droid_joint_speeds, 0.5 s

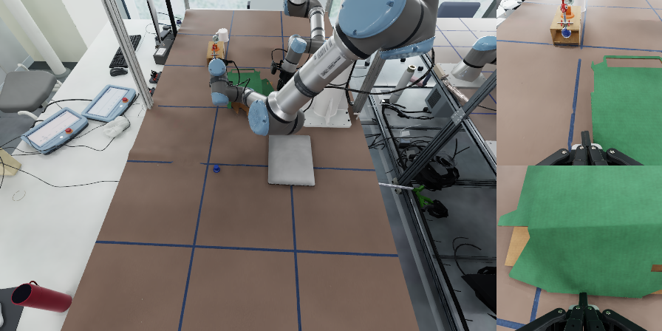R joints 6 -70 110 -75 77 82, 256 -92 25, 30 16 -94, 7 -99 -14, 0. L joints -38 -148 -50 -151 -124 3, 571 -76 86, 5 -57 -82, -100 -7 -1, 0. Camera 378 1109 1013, 2 -58 -82, -100 -4 -1

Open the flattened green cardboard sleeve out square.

[0.15, 0.06, -0.05, -0.03, 0.41, -0.08, 1.00, 0.01, -0.05, 0.15, -0.10, 0.01, 0.00, 1.00]
